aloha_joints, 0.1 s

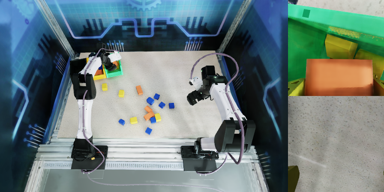R joints -1 78 64 -61 1 -29, 279 -311 150, 24 -1 -97, 46 -88 12, 88. L joints -3 148 129 -37 10 58, 627 240 52, 54 -20 -82, -79 -47 -40, 62. Camera -159 -27 943, 49 3 -87, 1 -100 -3
[-0.054, 2.577, 2.253, -0.646, 0.174, 1.015, 0.66, -0.012, 1.369, 1.112, -1.062, 0.011, -0.504, 0.94]

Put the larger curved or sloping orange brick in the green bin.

[-0.047, 2.575, 2.275, -0.610, 0.182, 1.018, 0.78, -0.012, 1.369, 1.112, -1.062, 0.011, -0.504, 0.95]
